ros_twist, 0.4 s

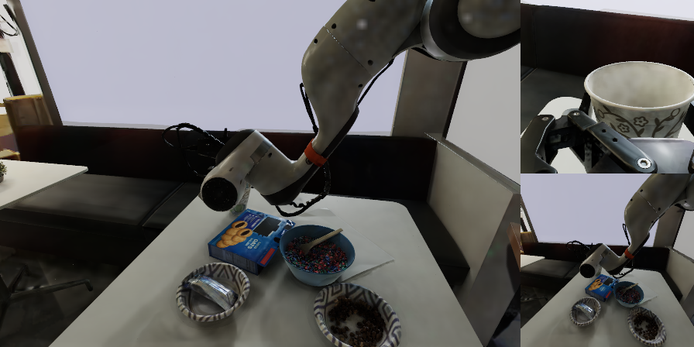R 820 -36 169, 57 -79 -22, -81 -59 3, 83. Camera 320 531 466, 53 -75 -39, -82 -57 -2

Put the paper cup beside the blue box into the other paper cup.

twist: {linear: {x: 0.000, y: 0.000, z: -0.043}, angular: {x: 0.00, y: -0.01, z: 0.00}}
gripper: {position: 0.089}
